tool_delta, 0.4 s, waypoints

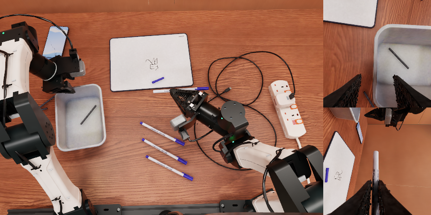R 35 725 318, -80 7 60, -6 -100 2, 8. L -285 792 378, 38 93 2, 17 -5 -98, 43. Camera 905, 0 93 35, 100 0 0

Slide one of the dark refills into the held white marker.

R502489491500504508492 L495497519500501500501
